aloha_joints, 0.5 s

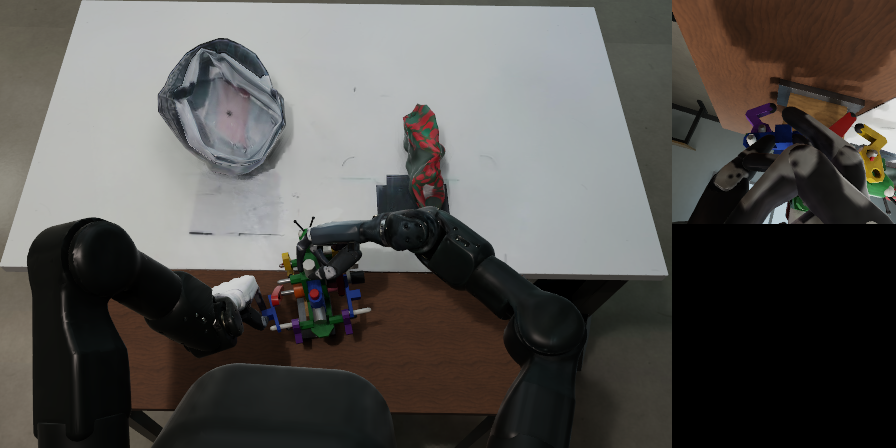R joints -76 -31 72 25 33 -4 36, 448 25 171, -71 65 -26, 67 74 1, 15, tips -74 94 150, -80 133 160, -83 101 130, -110 121 131, -96 103 84. L joints -110 28 -136 -26 -113 15 53, 402 96 96, 4 -74 -67, 93 27 -24, 13, tips 65 102 153, 68 139 158, 74 111 130, 101 133 132, 88 112 84. Camera 28 -40 1102, 49 2 -87, 5 -100 1
[-1.914, 0.491, -2.374, -0.447, -1.979, 0.257, 0.932, 0.15, 0.065, 0.102, 0.153, 0.068, 0.139, 0.158, 0.074, 0.111, 0.130, 0.101, 0.133, 0.132, 0.088, 0.112, 0.084, -1.325, -0.535, 1.262, 0.442, 0.575, -0.078, 0.625, 0.18, -0.074, 0.094, 0.150, -0.080, 0.133, 0.160, -0.083, 0.101, 0.130, -0.110, 0.121, 0.131, -0.096, 0.103, 0.084]

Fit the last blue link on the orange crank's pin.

[-1.868, 0.570, -2.410, -0.443, -1.734, 0.146, 0.848, 0.00, 0.065, 0.101, 0.153, 0.068, 0.139, 0.158, 0.074, 0.111, 0.130, 0.101, 0.133, 0.132, 0.088, 0.112, 0.084, -1.325, -0.526, 1.264, 0.440, 0.580, -0.071, 0.632, 0.00, -0.074, 0.094, 0.150, -0.080, 0.133, 0.160, -0.083, 0.101, 0.130, -0.110, 0.121, 0.131, -0.096, 0.103, 0.084]
